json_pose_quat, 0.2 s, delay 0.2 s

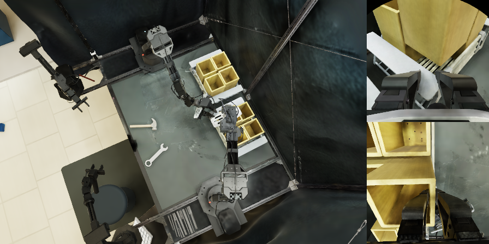R 176 -119 199, 3 0 -100, -100 -3 -3, 7. L 176 -49 98, 62 -66 -44, -73 -68 0, 20. Camera -143 -323 1426, 10 22 -97, 91 -41 0
{"right": {"position": [0.176, -0.119, 0.199], "rotation": [0.008, -0.716, 0.698, -0.010], "gripper": 0.007}, "left": {"position": [0.176, -0.049, 0.098], "rotation": [0.212, 0.778, -0.335, 0.487], "gripper": 0.020}}

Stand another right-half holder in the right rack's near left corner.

{"right": {"position": [0.179, -0.123, 0.190], "rotation": [0.011, -0.717, 0.697, -0.010], "gripper": 0.000}, "left": {"position": [0.174, -0.045, 0.084], "rotation": [0.204, 0.785, -0.340, 0.476]}}
